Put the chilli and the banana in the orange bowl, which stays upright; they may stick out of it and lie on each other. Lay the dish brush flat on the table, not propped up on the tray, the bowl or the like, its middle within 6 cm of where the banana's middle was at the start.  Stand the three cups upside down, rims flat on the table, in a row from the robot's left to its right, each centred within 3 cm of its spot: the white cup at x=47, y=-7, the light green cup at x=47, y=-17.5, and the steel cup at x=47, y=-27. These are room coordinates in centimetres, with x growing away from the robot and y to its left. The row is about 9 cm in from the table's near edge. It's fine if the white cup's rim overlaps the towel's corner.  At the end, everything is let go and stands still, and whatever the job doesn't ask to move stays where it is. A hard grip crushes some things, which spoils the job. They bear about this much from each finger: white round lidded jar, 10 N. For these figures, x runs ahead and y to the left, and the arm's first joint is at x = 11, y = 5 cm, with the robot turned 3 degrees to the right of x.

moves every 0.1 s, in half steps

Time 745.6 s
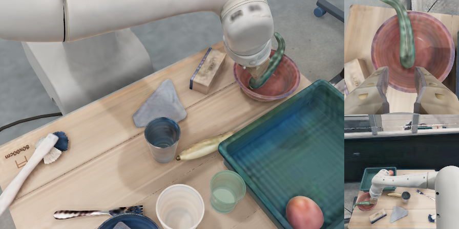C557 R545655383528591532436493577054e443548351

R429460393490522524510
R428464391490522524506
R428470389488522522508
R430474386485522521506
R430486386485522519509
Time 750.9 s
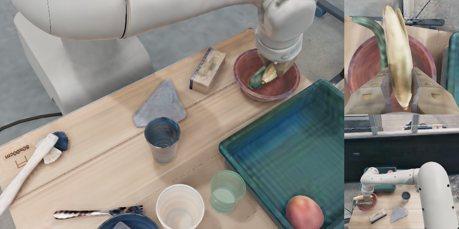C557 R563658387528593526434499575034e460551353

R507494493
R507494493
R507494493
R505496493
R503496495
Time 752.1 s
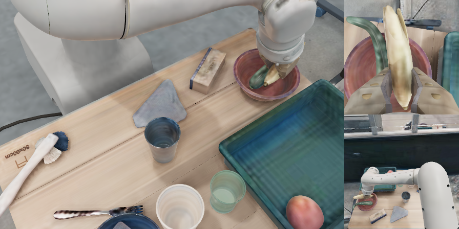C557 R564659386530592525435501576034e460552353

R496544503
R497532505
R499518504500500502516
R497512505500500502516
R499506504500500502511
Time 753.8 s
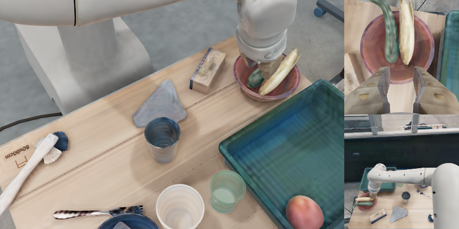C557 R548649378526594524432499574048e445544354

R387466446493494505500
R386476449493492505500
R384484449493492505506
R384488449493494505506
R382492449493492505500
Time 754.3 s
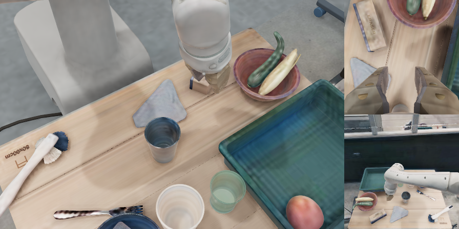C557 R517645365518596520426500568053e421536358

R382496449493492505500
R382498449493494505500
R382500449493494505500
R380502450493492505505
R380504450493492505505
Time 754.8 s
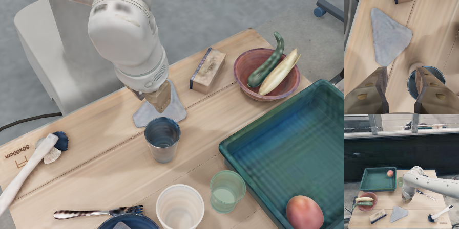C557 R487647353512598516420500561057e400532366

R379506448491494506500
R379508448491494506500
R380508450491492506500
R380510450491492506500
R379512448491494506505
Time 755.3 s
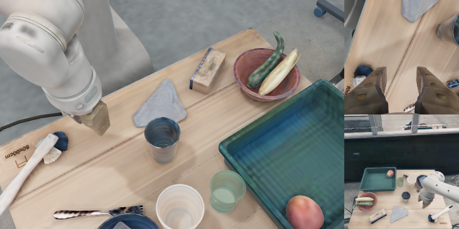C557 R456650340506599509415500553059e384530375

R377514448491494506505
R380518450491492506500
R382522449492492503500
R393530456492494503500
R401536458492496503500
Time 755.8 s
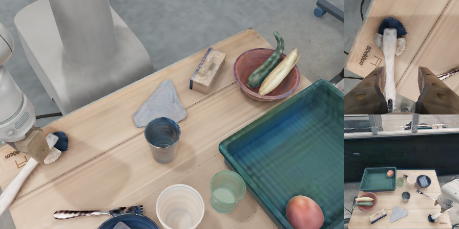C557 R427656328501600502411500546062e372531382

R434540473
R460544482496500501500
R486528492
R496508499
hold
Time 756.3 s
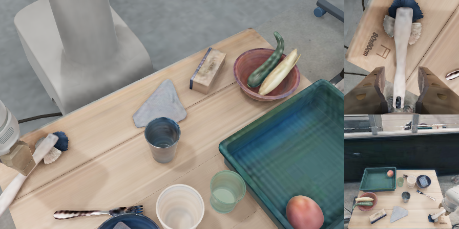C557 R420663326500600500411500545062e369535381

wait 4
R500520498
R500540498
R501558504
R501562504
R501552504
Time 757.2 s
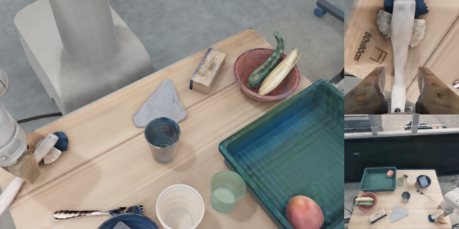C557 R420674325500600500411500545062e369540376

R501538504
R500522502502500500460
R500510502502500500460
R502502502500500500461
R502502502500500500480
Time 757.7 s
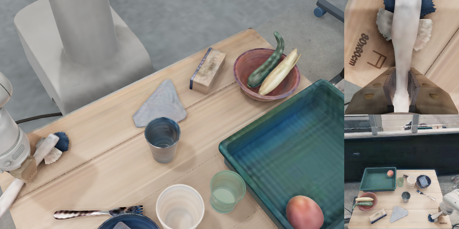C557 R420678325500600500411500546023e370543375

R502502502500498500487
R502500502500498500487
R504476501500500500478
R506452499500500500478
R521422494500500500478
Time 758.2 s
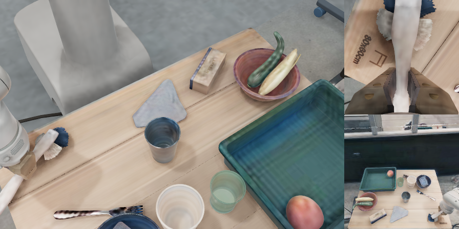C557 R421672326500600501411499545022e371540376

R535406492
R568404496
R590412505
R610430513498500498490
R615444517
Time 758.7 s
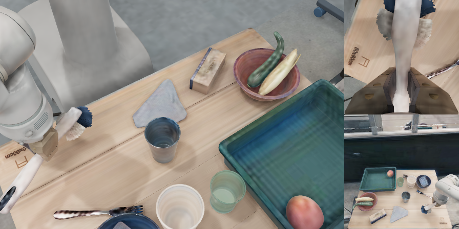C557 R441652327500600501412500547022e379530377

R620454524500500500490
R622460526
R624462525500500498490
R622462527500502498490
R622460527
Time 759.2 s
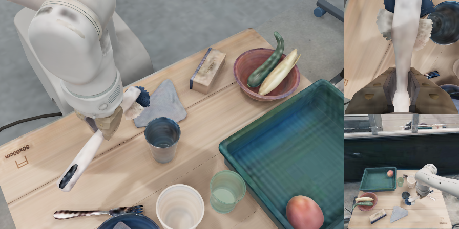C557 R471643334500600501413500549022e396528370

R624458527500500500490
R622456527500502500490
R623454529
R623460529498502500490
R623468531498504498490
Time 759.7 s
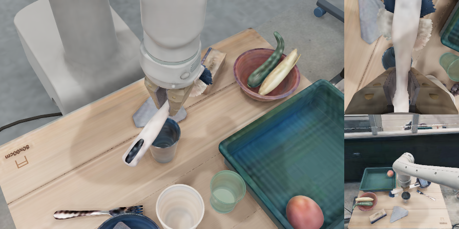C557 R502633342500600501414500552022e417529363

R613508533
R603544531500502500490
R572586526
R546610520
R515616514
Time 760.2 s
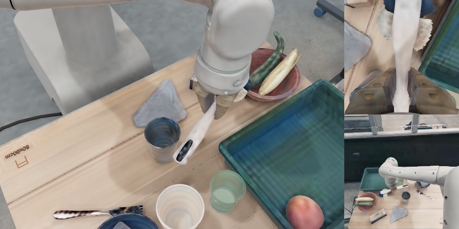C557 R521650348501600500415501553022e436538355

R504610511
R495588507
R493568505
R496534501
R498510500
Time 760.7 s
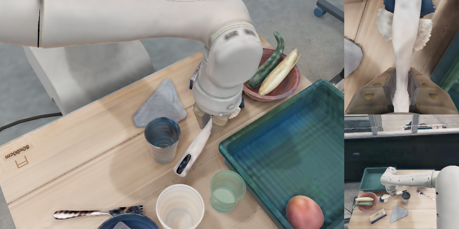C557 R521667350500600501415500553022e441548351

hold
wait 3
R496526501500504500490
R493552505500508500490
R490554510500506502490
R493540509500504502490
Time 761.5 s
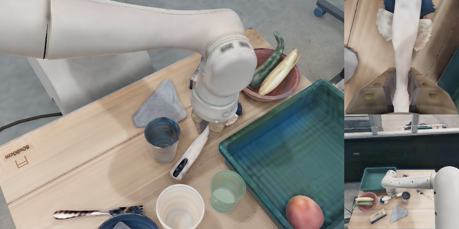C557 R520675350500600500418500557022e443551349

R499520506502502500519
R499510504502500500519
R498504502500500500515
hold
hold
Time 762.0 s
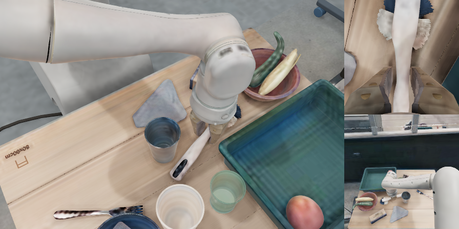C557 R520677351500600500418500557040e443552349

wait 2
R498472502
R498442500
R494406499495502497500
R484388503489504496500
R461384499479510483512
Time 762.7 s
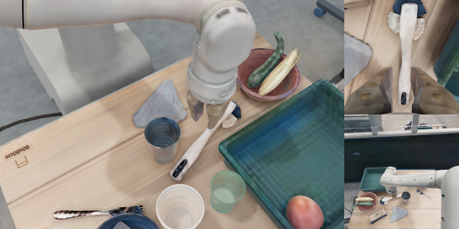C557 R517658352503600495420506559043e433541355

R444390495471516473512
R421416487476520455519
R416440486482520440514
R405468480495526436517
R416484484508526432511
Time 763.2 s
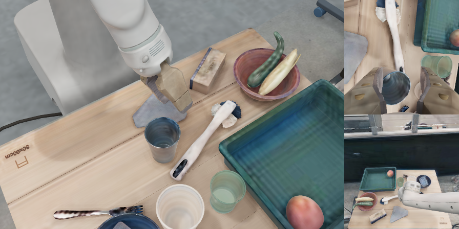C557 R503642350542588478442545568069e396525374

R420504483523528431515
R426516484531526432510
R434526483537524435514
R438534480542522436510
R443542475544520440513e529512444
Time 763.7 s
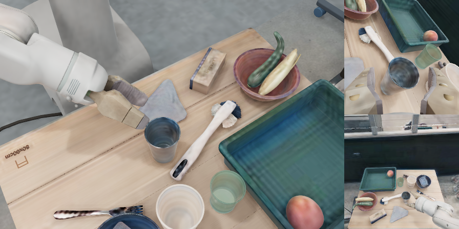C557 R486645345588546485495541591094e367541380

R446552481547514441508e536552417
R455558487546506447511
R463558486545502454507
R484552489535500466507
R499550492525498477500
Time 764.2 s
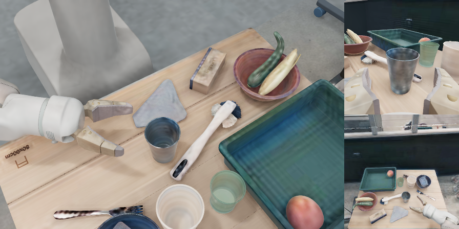C557 R478655342599511491509506599108e373558363

R505528495512498488500
R502512498
hold
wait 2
R520510497
R538520495
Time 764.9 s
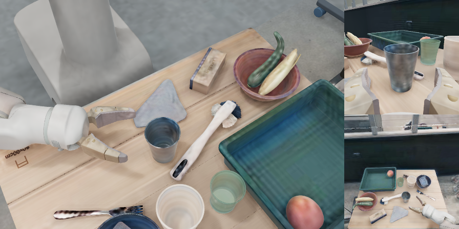C557 R480660341599506492508500600110e376566358

R560526496
R570530496
R570530496
R564530497
R550522497
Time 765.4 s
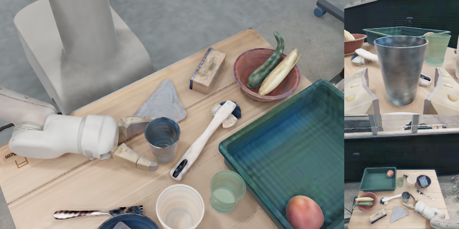C557 R496667340599506492508500600110e383576352

R536514500
R520508499500500500460
R510502500500500500460
R504500499500500500465
R502500500500500500484
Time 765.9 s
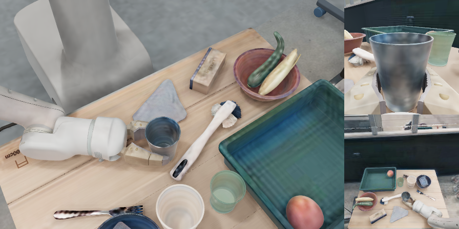C557 R499669340599506492508500600072e385578351

R502500500500500500489
R502500500500500500489
R505474503498502500489
R507448505
R479432498474512504490
R453434488451524511490
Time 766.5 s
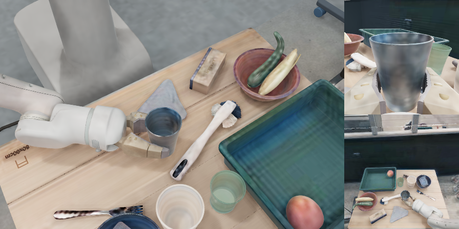C557 R498660340598509485514515598072e377574357

R423446477444530514490
R409454469440532518490
R401466466441534524490
R399472467444532526490
R403476468448528527490
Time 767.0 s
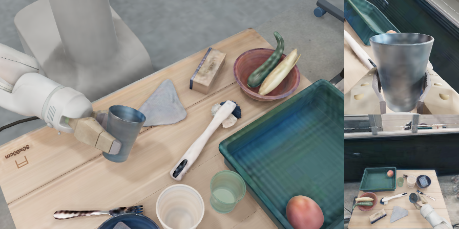C557 R474652332588512453527568568072e348575383

R440486482471518517490e454506563
R440486484467518522490e471492546
R423486479450520537490
R409486477445520544490
R416492482443516548490
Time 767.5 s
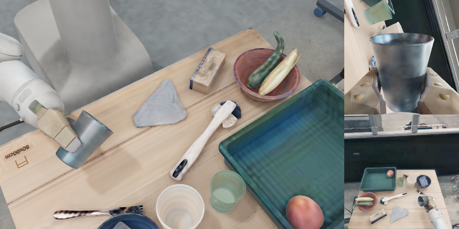C557 R457648327575512435513593533072e341571393

R421496487444514552490
R428498494444510554490
R435500497444506554490
R443502502445504556490
R448504505445502556490
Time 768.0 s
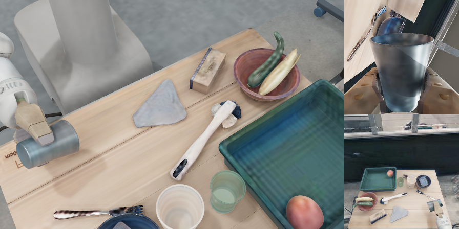C557 R438648325563508423460588476072e341566395

R455506510445500556490
R457512511445500556490
R460516513445500556490e485526509
R459518511445502558490e482532513
R457520511448504554490
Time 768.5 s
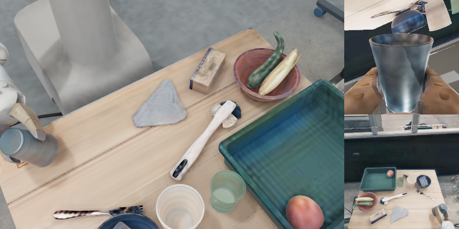C557 R428650328561499421425532442072e338571396

R461524511454504549490
R471536507467504534490
R481542505477504522490
R490528504490502512490
R496510501
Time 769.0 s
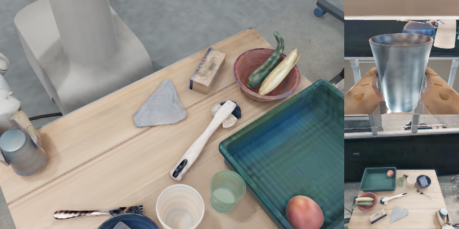C557 R423657329559495420420500441072e337580395

hold
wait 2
R498514500
R500528500
R502528502
R500518500
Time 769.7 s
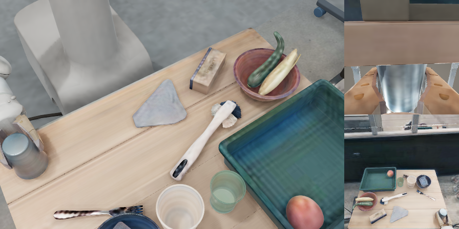C557 R423662329560496420420500440072e337583394

R500508500500500500520
R500504500500500500520
R500502502500500498513
hold
hold
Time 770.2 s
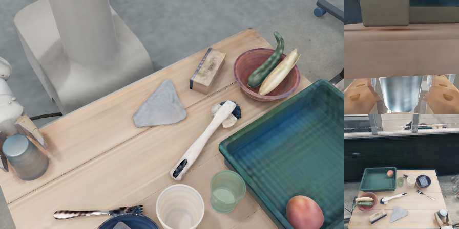C557 R423662329559495420420500440090e337582394

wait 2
R500474500
R500446500
R503412495
R507396493
R534392486502498502505
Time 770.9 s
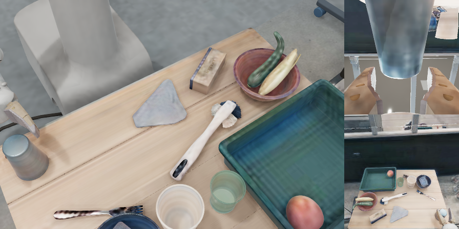C557 R424646328559497419419501441091e338569397

R560398482504498501505e517416526
R594434480506498501507e523464490
R612472479508498501505
R629496482508496501508
R629506484506496501506
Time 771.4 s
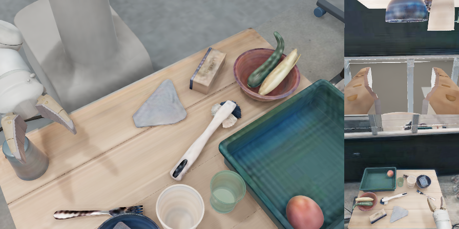C557 R449636322559503419419503441103e346564389

R630512490506498501508
R630514490504500501506
R630514492502498502508
R630516492501500504505
R618520490500500502506e621530400
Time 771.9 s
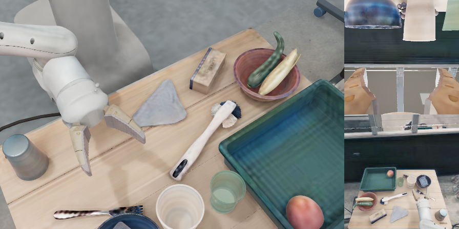C557 R479640318557507418418501442115e366576366

R610524491500500502500e630516408
R582528484
R558530482
R524522488e543498476
R510508498e528486487
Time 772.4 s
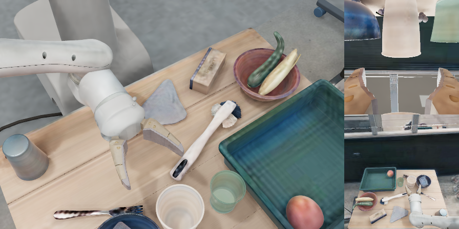C557 R494646314557507418418500443117e386580353

hold
hold
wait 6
R511508482
R524518465
R535524453e554498474
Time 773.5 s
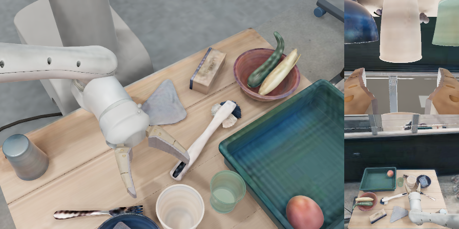C557 R497647311557507418418500442117e389579351

R538530449e562496473
R539526446
R536526447
R528522461500500500495
R522518472500500500495
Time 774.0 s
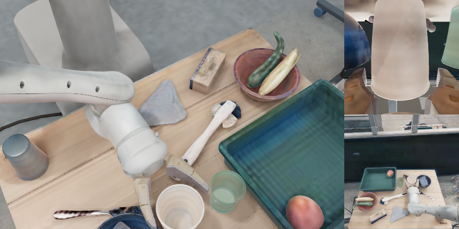C557 R506653298557507418418500442115e401581346

R512512486500500500495e523498492
R505506495500500500495e515494495
R502500498500500502495
R498500498500500500495
R500500500498500500495
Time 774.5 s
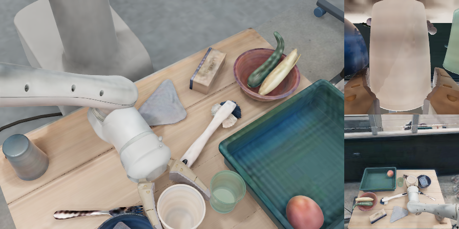C557 R507654296557507418418500442106e404580345

R498502500500500500495
R498502500500500500495
R500502500500500500495
R500502500500500500495
R498500500500500500495
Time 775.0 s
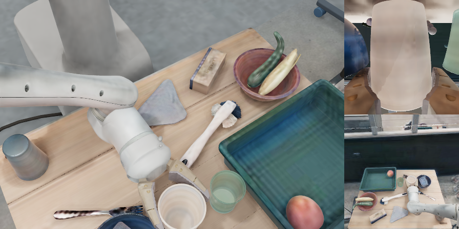C557 R507654297558507419418500442102e404580345

R496476511500500500495
R492452522500500500507
R489414532501502494500
R485394541503506491500
R456404552510514476500e456452530
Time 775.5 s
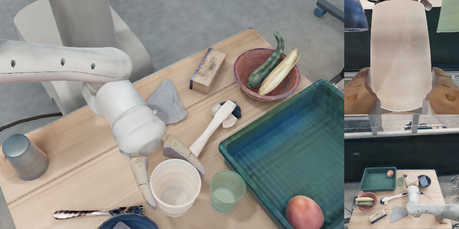C557 R503638304554507416416507446102e397572349

R429424561516522461500e440488531
R406478557518526452500
R399518548517528446500
R400548546520524442500
R411554546522518437500e399648552
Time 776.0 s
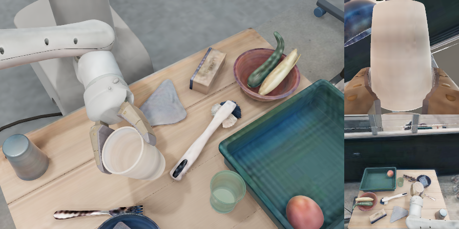C557 R481636316537500407419549467102e383584355

R423552548521510431500e387650574
R429550549524504425500
R448542552525496425500
R460534552525492425500e415578594
R472528551528486426500e419562595
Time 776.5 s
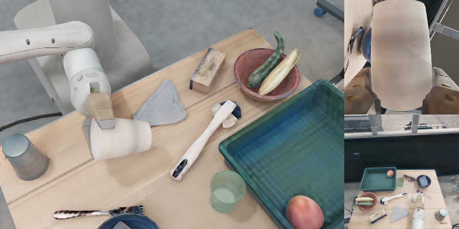C557 R466648330538496407478597487102e356614377

R476524549528484426500
R484518547530480428500
R490520548532478429500
R492514548535476433500
R494516550537474435500
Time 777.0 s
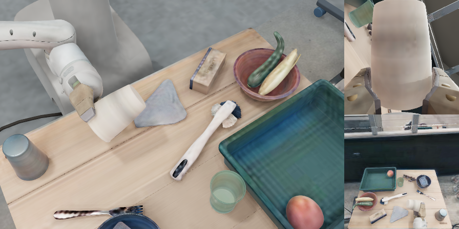C557 R465653344553493416544587521102e341619398

R496514547540474438500
R498516545542474440500
R498514545545474442500
R495520543547474443500e469498566
R497520541546476449500e476496551
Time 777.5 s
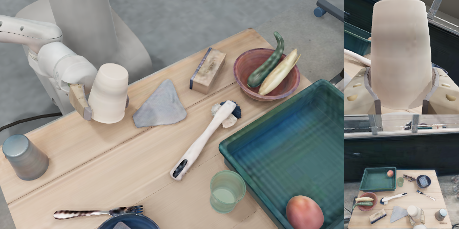C557 R466657357570491429570533564102e332618413

R496524537547478453500
R499528529535482466500
R498536521523486480500
R500522510513492492500
R500506502
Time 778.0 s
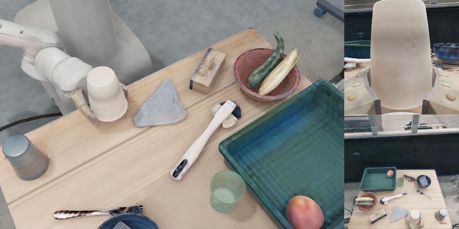C557 R465664363576491435565500576102e332616413

hold
hold
hold
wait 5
R500518500505500505500
R500534500508500511500
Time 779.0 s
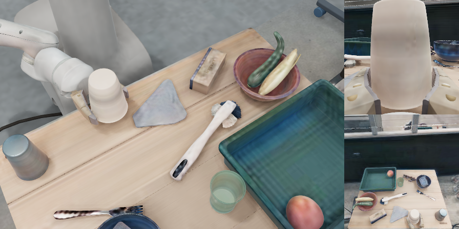C557 R465665362576494436565500576102e331616413

R500538500510500512500
R500536498510500512500
R500524500507500507500
R500514500505500503500
R500508500503500504520
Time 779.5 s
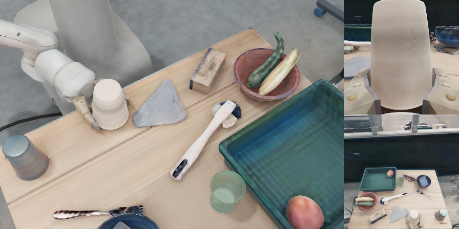C557 R465673362576505435565500576105e331616413

R500504500500500502520
R502500500500500500512
hold
hold
hold
R498474502
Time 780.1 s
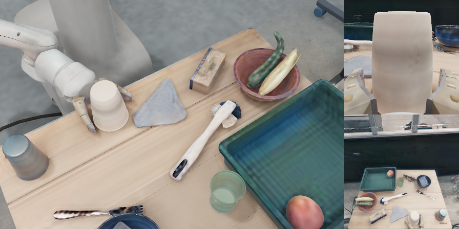C557 R465672362576506435565500576121e331613413

R497444505
R490412510496494501500
R482394515494488503500
R480386512485474507500
R484384511477460508500e513306492
